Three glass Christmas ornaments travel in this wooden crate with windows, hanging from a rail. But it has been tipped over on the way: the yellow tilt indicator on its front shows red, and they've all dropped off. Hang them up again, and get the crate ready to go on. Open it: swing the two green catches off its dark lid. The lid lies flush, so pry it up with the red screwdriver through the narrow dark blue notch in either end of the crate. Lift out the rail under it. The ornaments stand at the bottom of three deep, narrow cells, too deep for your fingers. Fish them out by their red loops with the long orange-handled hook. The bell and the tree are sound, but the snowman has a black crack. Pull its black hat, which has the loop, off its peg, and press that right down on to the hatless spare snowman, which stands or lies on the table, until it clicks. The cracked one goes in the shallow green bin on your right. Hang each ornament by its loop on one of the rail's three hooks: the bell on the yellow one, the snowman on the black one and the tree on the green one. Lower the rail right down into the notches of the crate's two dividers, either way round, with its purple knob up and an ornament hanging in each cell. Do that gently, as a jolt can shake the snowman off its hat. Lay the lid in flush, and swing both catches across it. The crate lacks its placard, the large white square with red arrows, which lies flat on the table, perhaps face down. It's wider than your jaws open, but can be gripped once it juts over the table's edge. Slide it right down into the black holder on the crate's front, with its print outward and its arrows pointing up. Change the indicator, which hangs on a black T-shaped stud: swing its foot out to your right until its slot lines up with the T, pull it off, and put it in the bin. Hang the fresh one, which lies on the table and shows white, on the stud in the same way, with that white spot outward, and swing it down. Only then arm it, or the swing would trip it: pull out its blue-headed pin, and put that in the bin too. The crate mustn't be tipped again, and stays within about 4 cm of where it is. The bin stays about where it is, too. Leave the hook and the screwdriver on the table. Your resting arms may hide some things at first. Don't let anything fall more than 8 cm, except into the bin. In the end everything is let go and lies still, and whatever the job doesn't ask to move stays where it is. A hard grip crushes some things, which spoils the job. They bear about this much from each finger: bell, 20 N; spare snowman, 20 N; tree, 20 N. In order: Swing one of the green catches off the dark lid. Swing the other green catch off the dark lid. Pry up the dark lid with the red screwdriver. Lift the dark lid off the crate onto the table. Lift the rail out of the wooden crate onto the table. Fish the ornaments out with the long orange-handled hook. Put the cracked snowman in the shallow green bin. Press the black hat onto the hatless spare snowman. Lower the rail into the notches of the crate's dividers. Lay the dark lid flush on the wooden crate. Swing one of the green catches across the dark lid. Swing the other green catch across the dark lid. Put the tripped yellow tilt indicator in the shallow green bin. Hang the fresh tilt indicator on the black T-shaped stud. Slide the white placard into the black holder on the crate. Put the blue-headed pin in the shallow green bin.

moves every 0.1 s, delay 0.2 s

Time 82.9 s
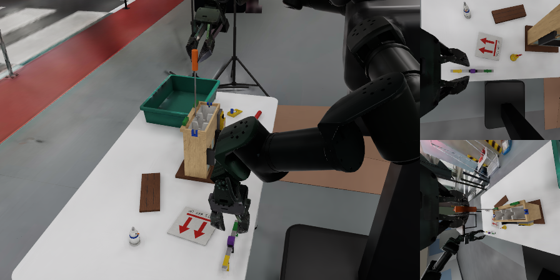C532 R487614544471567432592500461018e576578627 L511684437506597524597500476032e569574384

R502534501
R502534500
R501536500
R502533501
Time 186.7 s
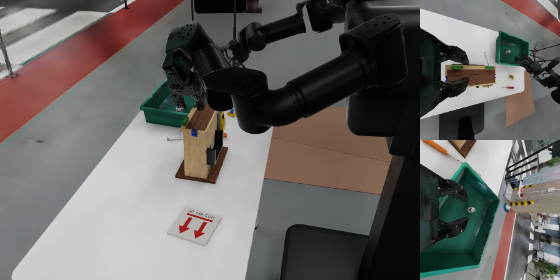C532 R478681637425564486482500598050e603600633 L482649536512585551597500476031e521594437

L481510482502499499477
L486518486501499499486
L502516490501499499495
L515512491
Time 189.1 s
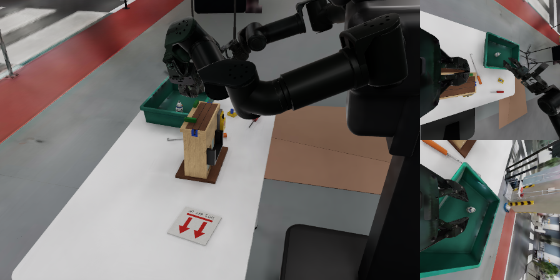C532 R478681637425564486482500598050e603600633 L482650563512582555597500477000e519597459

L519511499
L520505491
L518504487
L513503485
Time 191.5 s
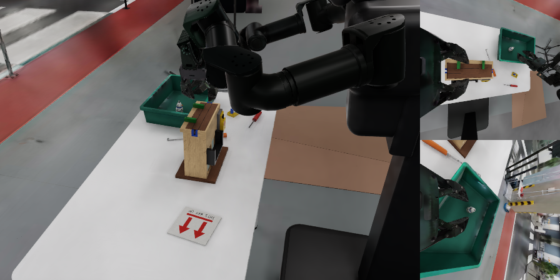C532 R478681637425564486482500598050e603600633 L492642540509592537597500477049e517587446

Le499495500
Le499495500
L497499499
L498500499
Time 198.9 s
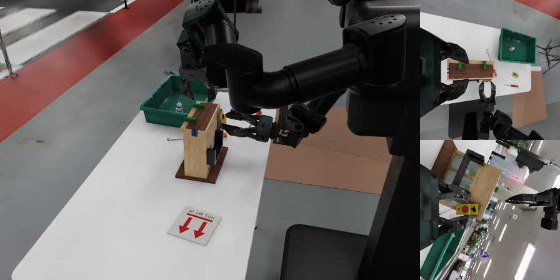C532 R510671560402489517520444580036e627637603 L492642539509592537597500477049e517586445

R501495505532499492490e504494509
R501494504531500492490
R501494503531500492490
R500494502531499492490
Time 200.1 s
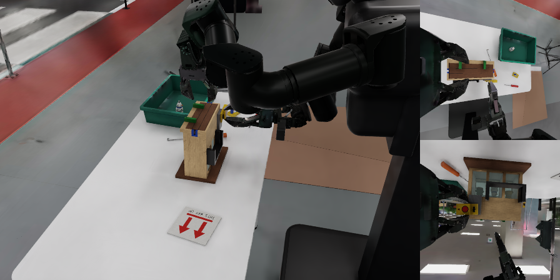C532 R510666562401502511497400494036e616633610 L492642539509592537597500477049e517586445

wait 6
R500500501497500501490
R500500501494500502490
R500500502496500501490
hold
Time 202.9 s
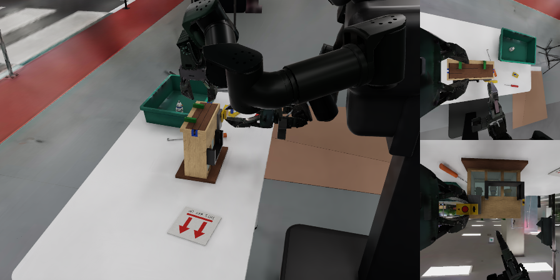C532 R511666562401501510499400500036e621633609 L492642539509592537597500477049e517586445

R507500498
R506500499
R503501498
R502501496
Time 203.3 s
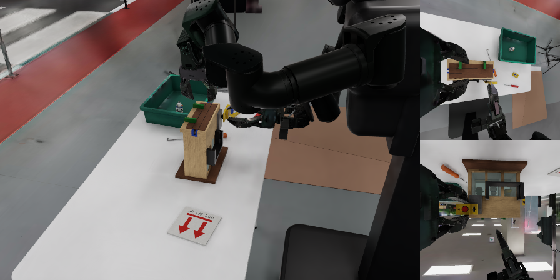C532 R513665563401501511499400499036e622634609 L492642539509592537597500477049e517586445

R502501496
R502501496
R502501496
R502502496
R502502496
R501501497
R501501498
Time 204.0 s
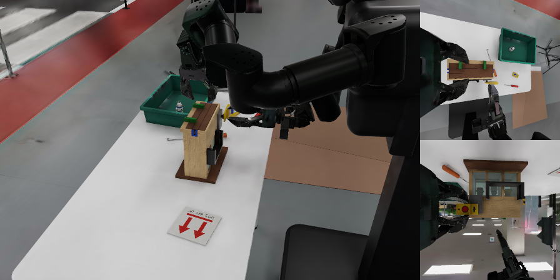C532 R513665563401501511499400499036e622634609 L492642539509592537597500477049e517586445

R501501498
R501501498
R501501498
R501501498
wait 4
R508500500
R516500501
R514502521500499497490
R508503541499499496490
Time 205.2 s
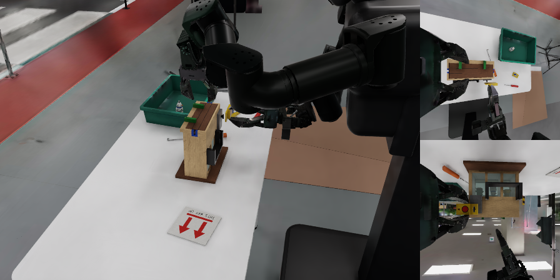C532 R517666563400502510498400500036e625630613 L492642539509592537597500477049e517586445

R483500549499498492490
R462501542498496488490
R450490541498496489490
R449488543498496489490e487469524
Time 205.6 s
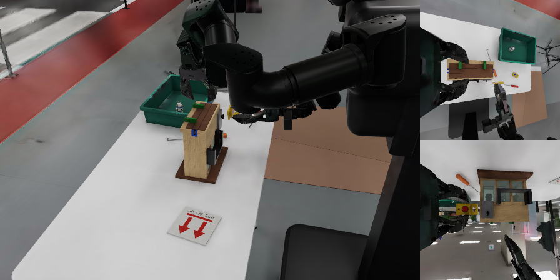C532 R512670576401516505484401504036e626621621 L492642539509592537597500477049e517586445

R449487544499497490490e487474518
R450489547500499490490
R450490545501500490490
R449490545501501490490
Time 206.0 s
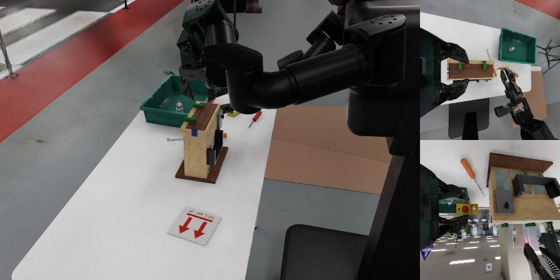C532 R494670591407536499464407506036e620611629 L492642539509592537597500477049e517586445

R449493544501502491490
R448495543501503491490
R449503539501505491490
R448507536501506493490
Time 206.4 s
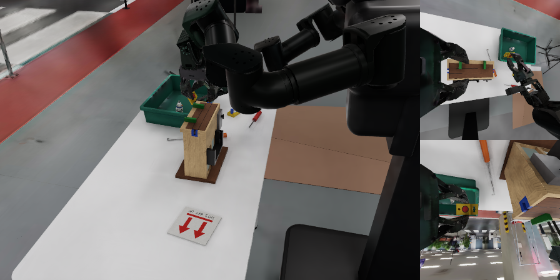C532 R476672607415552500448415506036e608609629 L492642539509592537597500477049e517586445

R451519528501508493490
R453527524502510493490
R459533513502509495490e451517459
R464535509502509496490e453514454
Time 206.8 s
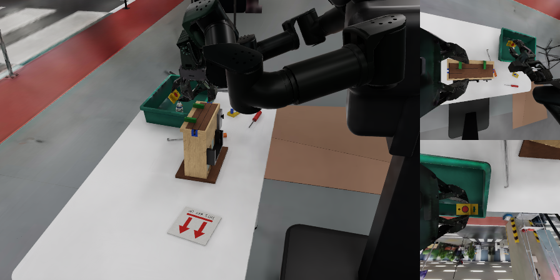C532 R455682620422562511439421511036e588613619 L492642539509592537597500477049e517586445

R477529505500507497490
R483515503501505499490
R491505504501503500490
R496500501
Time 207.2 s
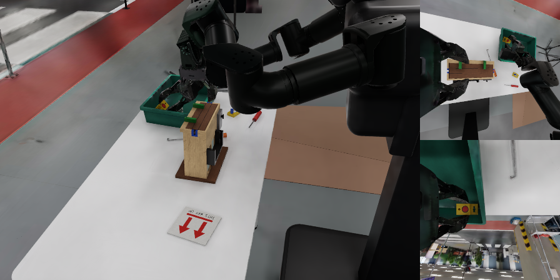C532 R447693622426564519438424516036e576617607 L492642539509592537597500477049e517586445

R499497502
R499497502
R499498502
R499499503
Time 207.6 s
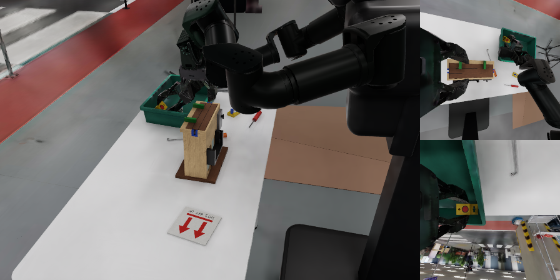C532 R447693621426564519438423516036e574617605 L492642539509592537597500477049e517586445

R499498503
R499498502
R499497501
R499497501
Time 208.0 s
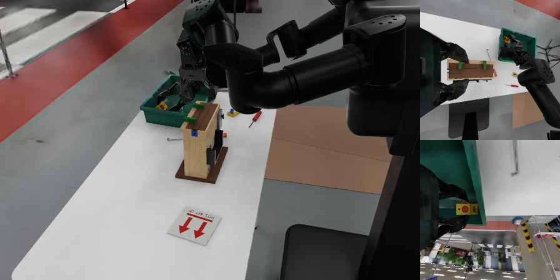C532 R447693622426564519438423516036e574617605 L492642539509592537597500477049e517586445

R499498502
R499499503
R499498503
R499497501
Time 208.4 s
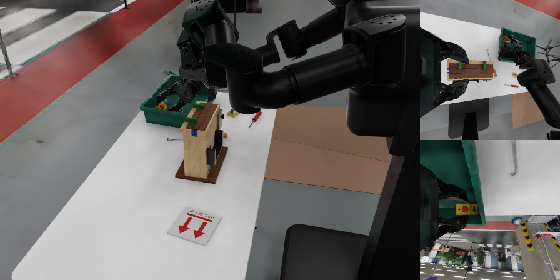C532 R447693622426564519438423516036e574617605 L492642539509592537597500477049e517586445

R498497501
R499498502
R499498502
R499498501500500500520
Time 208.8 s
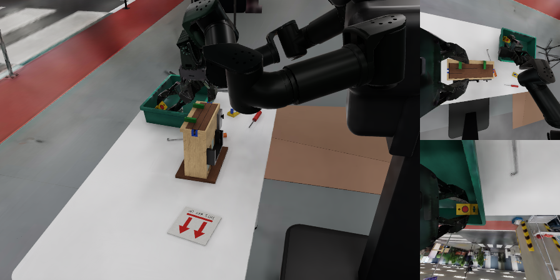C532 R447693622426564519438423516036e574617605 L492642539509592537597500477049e517586445

R499498501500500500520
R499498502500500500517
R499497502500500500507
R499498502
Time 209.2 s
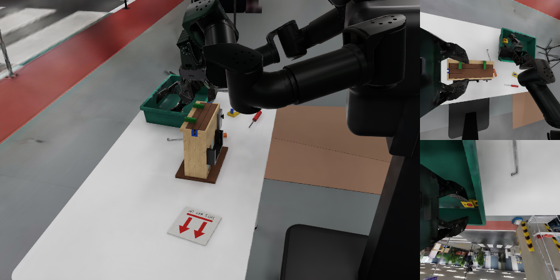C532 R447693622426564519438423516053e574617605 L492642539509592537597500477049e517586445

R499498502
R499498502
R499498502
R499498502
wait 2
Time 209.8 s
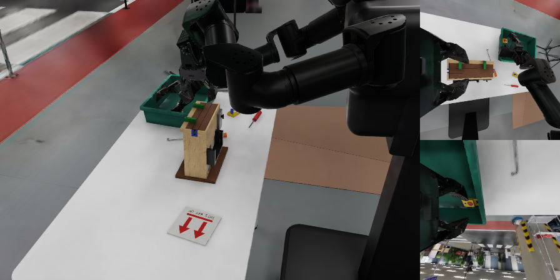C532 R446692622426564519438423516054e574616606 L492642539509592537597500477049e517586445

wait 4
R504492499
R507485498
R511477497
R513473496
R514470496
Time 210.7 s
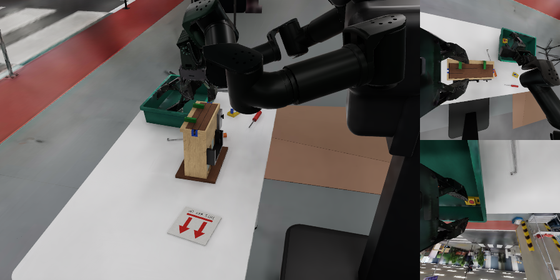C532 R449685621426565519437424516054e578615611 L492642539509592537597500477049e517586445

R514470495
R518472497502493499500
R522475499505487497500
R527485507509479494500
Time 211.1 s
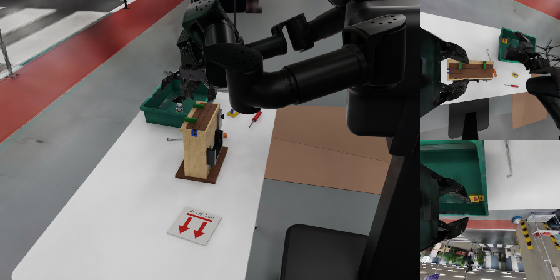C532 R455675619426565516436424513054e585611619 L491642539509592537597500477049e517586445

R528491506511473493500
R529495512512472492500
R528496511512472492500
R527497514512472492500
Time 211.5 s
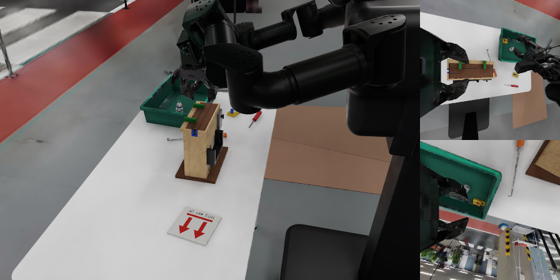C532 R466671619430571498431432477054e594602629 L491642539509592537597500477049e517586445

R527498513512472492500
R525498513512473493500
R525498511512472493500
R525500510511472492500
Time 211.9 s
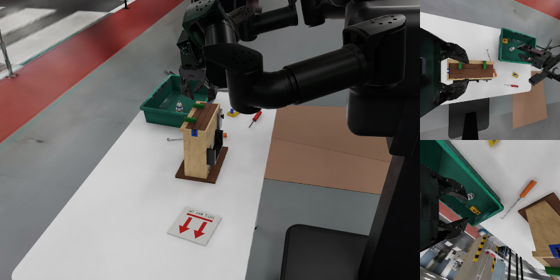C532 R479672622444581484441447438054e594593633 L491642539509592537597500477049e517586445

R523500508511472492500
R522501507511472492500
R522501506511472493500
R523503505511471493500e483488492
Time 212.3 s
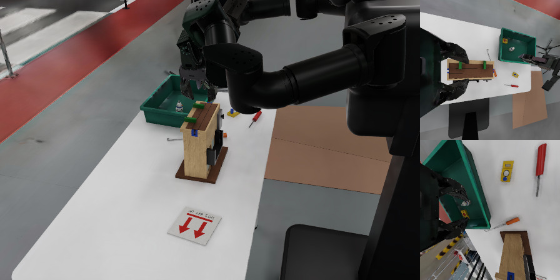C532 R491674626463590478469466411054e586586631 L491642539509592537597500477049e517586445

R525505504511471492500
R524507500511471492500
R526509502511470491500
R528511503511470491500
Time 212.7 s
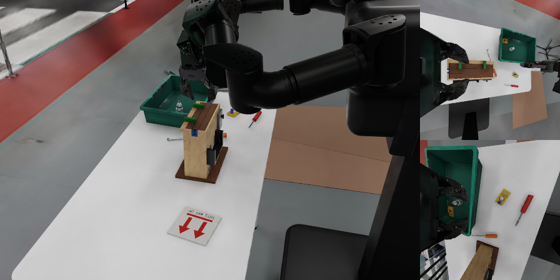C532 R502677629482597482506483402054e581581629 L491642539509592537597500477049e517586445

R527512503512470492500
R529514504511470491500
R530515505511470491500
R529516505511471491500
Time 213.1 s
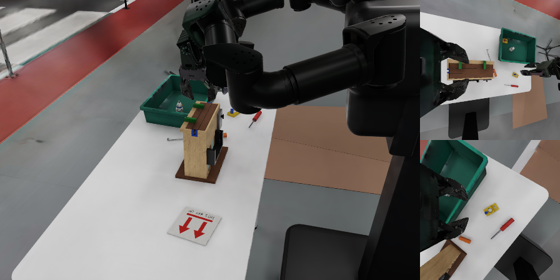C532 R513682631500600495546496411054e580578629 L491642539509592537597500477049e517586445

R528516503510473491500
R521512502507480494500
R515508499504486496500
R507503500502494498500
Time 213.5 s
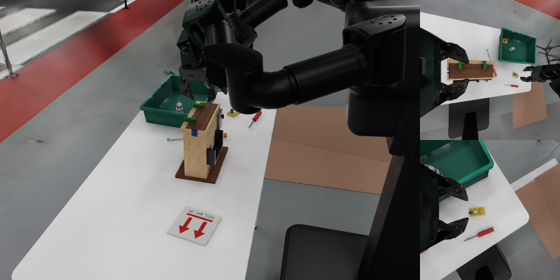C532 R523688634509599511575500433054e580575629 L491642539509592537597500477049e517586445

R503501499
hold
hold
R501507499
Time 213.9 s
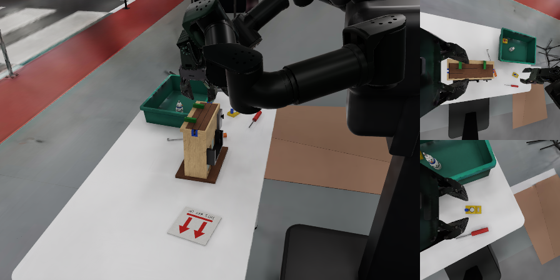C532 R525689634510599514578500437054e581576630 L491642539509592537597500477049e517586445

R501514500
R502523500
R503525500
R504523500
R503519500
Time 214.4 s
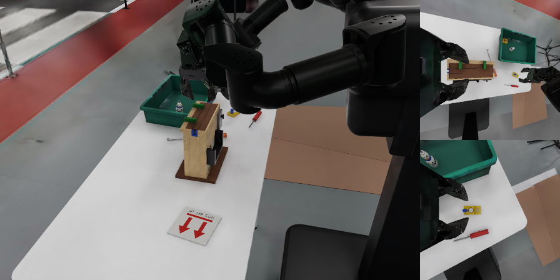C532 R525695635510599514578501437054e580578629 L491642539509592537597500477049e517586445

R502515500
R502513500
R501510500
R501507499
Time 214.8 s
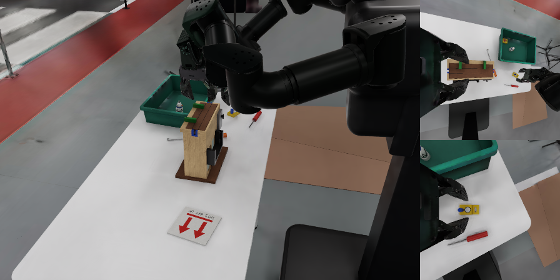C532 R526701635510598514578500437054e579582628 L491642539509592537597500477049e517586445

R501507499
R501508499
R501509500
R501507500
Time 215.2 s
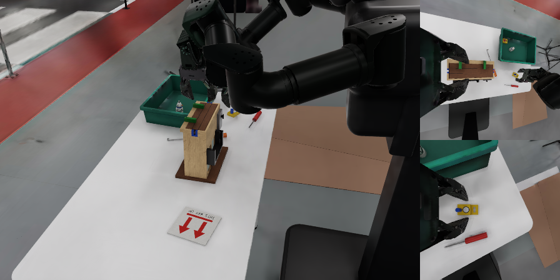C532 R526704636511598514578500437054e578584627 L491642539509592537597500477049e517586445

R501504499
R500502499
R500502499
R500502499
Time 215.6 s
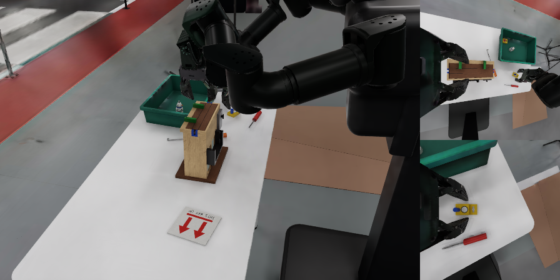C532 R526706636511599514578500437054e578585627 L491642539509592537597500477049e517586445

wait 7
R500500500500500500472
R500500500500500500472
R500500500500500500478
R500500500500500500491
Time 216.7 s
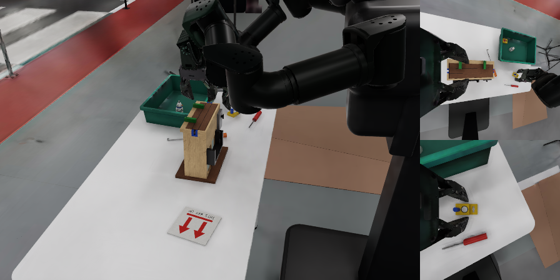C532 R526706636511599514578500437036e578585627 L491642539509592537597500477049e517586445

R500500500500500500491
R500500500500500500491
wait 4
R500491500
R500483500
R499472494495505502490
R498466488491510505490
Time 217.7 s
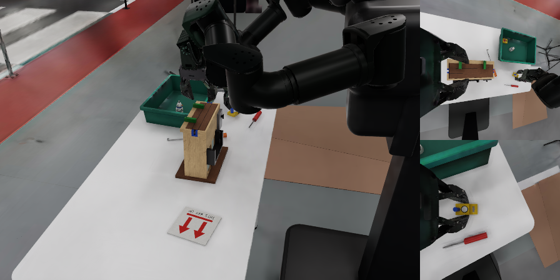C532 R526703635511599513578500438036e580583628 L491642539509592537597500477049e517586445

R495471480485517509490
R494481473481522511490
R497487473479524511490
R499488472479523511490
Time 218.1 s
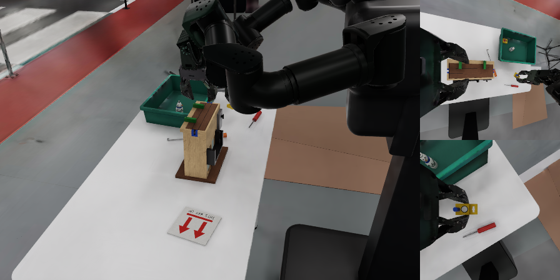C532 R525692625498599488559491420036e591579634 L491642539509592537597500477049e517586445

R500488473480523510490
R500489473479523510490
R501489473479523510490
R503490474480523510490
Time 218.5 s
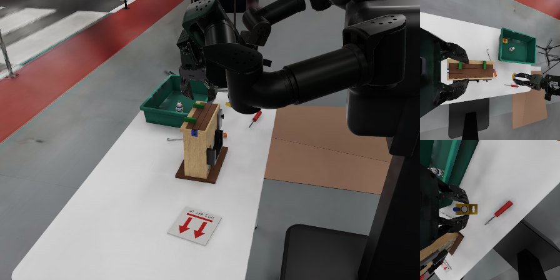C532 R523687613477591465536474410035e604581638 L491642539509592537597500477049e517586445

R503491473480523509490
R504492473479523509490
R505492472479523509490
R508494471479522508490
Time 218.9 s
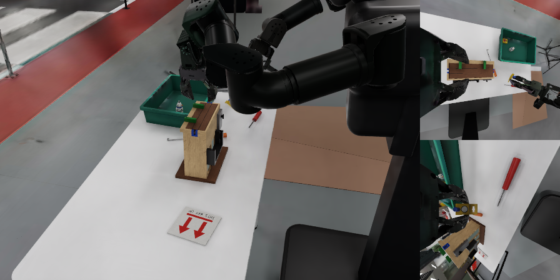C532 R520681602449571452512451414035e619582640 L491642539509592537597500477049e517586445

R508494470479522508490
R508494469479522509490
R508495467478522509490
R508496465478521508490
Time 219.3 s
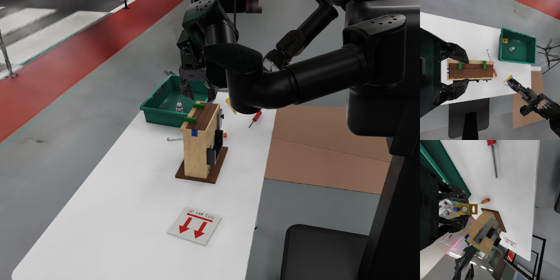C532 R519675591420543458494425434035e626586639 L491642539509592537597500477049e517586445

R507495463478521508490
R506494463477521509490
R506495462477521509490e489557478
R505494462478521508490e493564468
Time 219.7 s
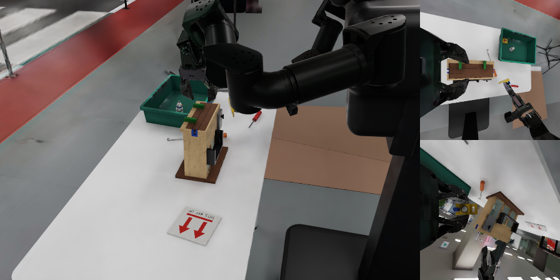C532 R519670580404519478490408463035e623601633 L491642539509592537597500477049e517586445

R505493465478521508490
R503492466478520509490
R502495475484515507490
R502498483489510504490
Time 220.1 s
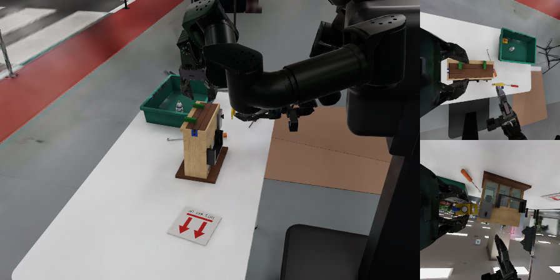C532 R519666567400503504497400493035e620621621 L491642539509592537597500477049e517586445

R501500494495505502490
R500500497
R500500501
hold
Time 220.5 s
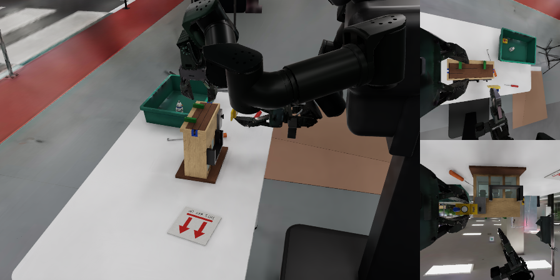C532 R519666565401501510499400500035e621630613 L491642539509592537597500477049e517586445

hold
R496499497
R492499494500498500490
R493499495
R493499497500498501490
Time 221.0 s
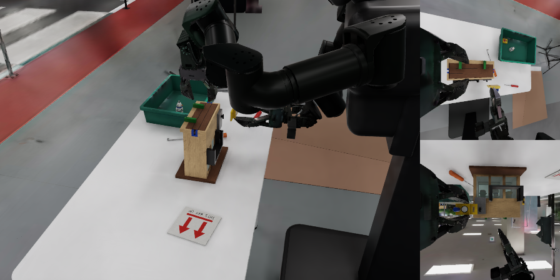C532 R518666563400501509499400500035e620630613 L491642539509592537597500477049e517586445

R493500497
R492499497500498501490
R492498496e501501499
R492499498e502501498
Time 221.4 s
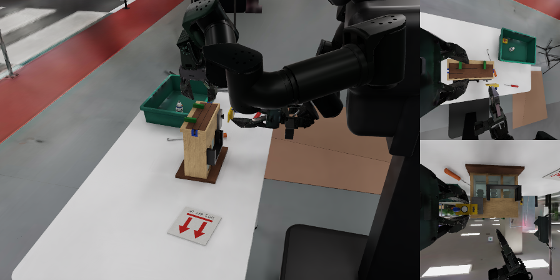C532 R516666562400500507500400501035e619630613 L491642539509592537597500477049e517586445

R493501499
R496501499
R497499500
R498499500
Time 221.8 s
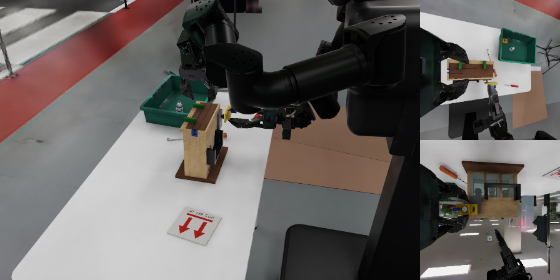C532 R513666561400500506500400501035e619631612 L491642539509592537597500477049e517586445

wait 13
R499500500
hold
R499499500
R499500500
R498500501
hold
R498499501
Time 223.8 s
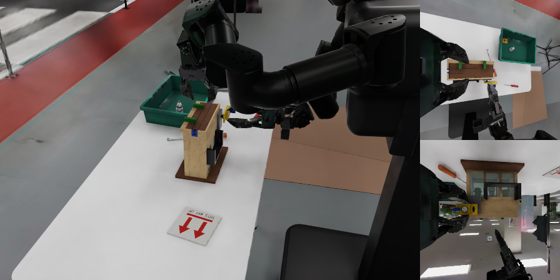C532 R512666561400500506500400501035e618631612 L491642539509592537597500477049e517586445

hold
R498500501e505500500
Re505500500
hold
